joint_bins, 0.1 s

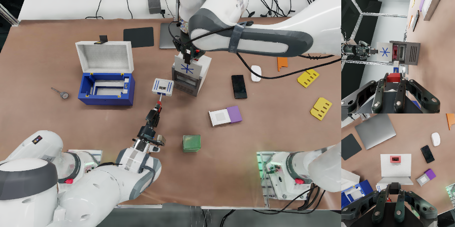R joints 22 20 32 -88 -13 106 83, 432 -30 327, 0 0 -100, -44 -90 0, 27. L joints 54 -33 -144 -152 107 107 -100, 275 111 147, 92 -38 5, 0 -11 -99, 36. Camera -16 32 933, 31 2 -95, 0 -100 -2

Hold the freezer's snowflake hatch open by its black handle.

128 130 127 123 127 134 129 0 128 139 131 127 117 129 137 0
